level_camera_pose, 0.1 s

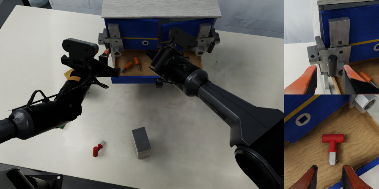R 103 553 401, 20 81 55, 84 14 -52, 33. L -119 490 404, 25 30 92, 96 2 -26, 31. Camera 704, 1 88 47, 100 -1 0
R526638350520581555584514448033 L470623351525530592596502474031

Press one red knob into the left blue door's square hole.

R527645353522584549585508448034 L470623351525530592596502474032
